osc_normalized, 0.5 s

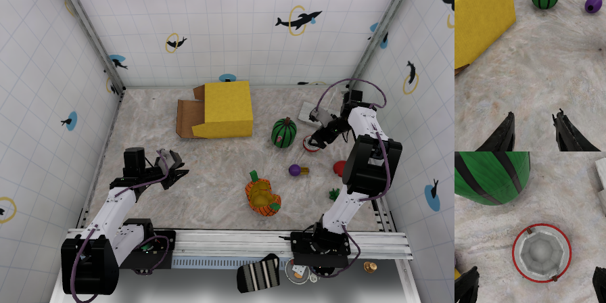R 394 -336 106, 27 33 -91, 74 -67 -2, 91. L 233 180 131, 46 -74 -50, -84 -54 1, 32. Camera -165 -14 946, 50 4 -87, 2 -100 -3

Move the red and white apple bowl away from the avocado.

[-0.012, -0.057, -0.052, -0.078, 0.061, -0.027, -1.00, 0.000, 0.000, 0.000, 0.000, 0.000, 0.000, 0.31]
